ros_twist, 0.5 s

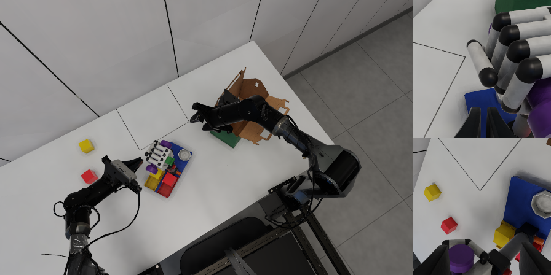R 358 -118 260, 42 53 -74, -58 -47 -67, 48. L 356 120 215, 28 -84 -47, -95 -32 1, 4. Camera 79 19 1038, 27 -16 -95, -51 -86 0

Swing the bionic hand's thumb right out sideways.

right_twist: {linear: {x: 0.007, y: 0.068, z: -0.004}, angular: {x: 0.19, y: 0.23, z: 0.10}}
right_gripper: {position: 0.056}
left_twist: {linear: {x: 0.000, y: 0.000, z: 0.000}, angular: {x: 0.00, y: 0.00, z: 0.00}}
left_gripper: {position: 0.003}
